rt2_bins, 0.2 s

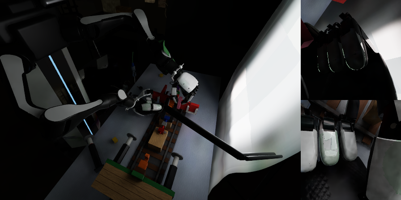R 430 137 91, 99 -5 -13, 9 -47 88, 34, tips 39 98 68, 40 39 74, 23 74 8, 39 72 -5, 53 72 -17. L 523 181 148, 3 -64 -76, 100 5 0, 12, tips 29 -93 71, 31 -53 71, 20 -74 9, 32 -73 -5, 47 -73 -20. Camera 619 -317 679, -32 60 -73, 88 47 0

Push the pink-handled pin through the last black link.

0 128 128 128 128 128 128 146 128 128 128 128 128 128 128 128 128 128 128 128 128 128 128 128 128 128 128 128 128 179 128 128 128 128 128 128 128 128 128 128 128 128 128 128 128
